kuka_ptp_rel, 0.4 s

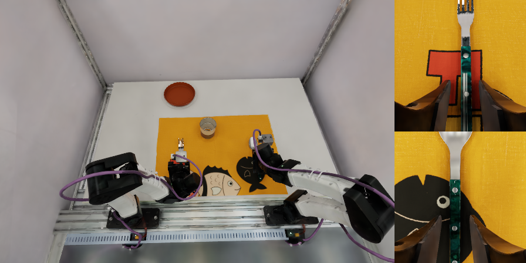R joints 34 61 17 -9 22 25, 215 -218 26, 66 1 -75, 3 -100 1, 35. L joints -70 89 17 17 -60 -49, 208 130 21, 91 3 -41, 2 -100 -2, 35. Camera -190 50 916, 55 0 -83, -2 -100 -1

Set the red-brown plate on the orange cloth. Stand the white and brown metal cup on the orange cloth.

R: PTP_REL {A1 -0.07, A2 -5.31, A3 7.53, A4 -12.62, A5 -0.40, A6 -0.43}
R: GRIP(36.8)
L: PTP_REL {A1 0.70, A2 -10.76, A3 4.02, A4 -14.38, A5 0.57, A6 0.19}
L: GRIP(36.0)
